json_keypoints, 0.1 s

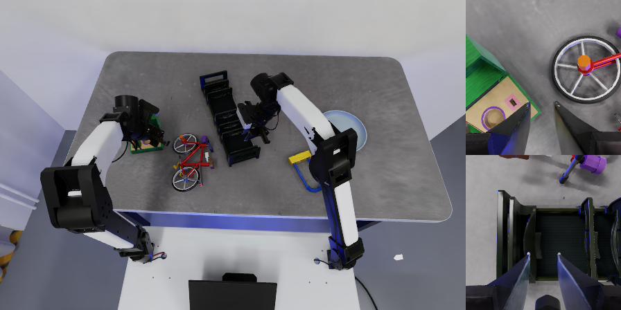R 378 -9 107, -15 42 -89, 94 34 1, 22. L 372 296 102, 43 -18 -88, -49 -87 -6, 20. Camera -87 15 852, 46 2 -89, 3 -100 -1
{"right": {"points": [395.6, -60.4, 214.6, 358.1, -16.7, 107.2, 397.8, -2.2, 107.6]}, "left": {"points": [320.3, 318.4, 208.0, 362.5, 278.8, 101.0, 382.1, 314.0, 103.3]}}

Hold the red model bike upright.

{"right": {"points": [365.1, -74.7, 231.7, 325.4, -10.9, 136.0, 364.8, 1.1, 136.5]}, "left": {"points": [331.5, 265.4, 206.0, 343.5, 241.3, 87.3, 365.2, 276.0, 89.5]}}
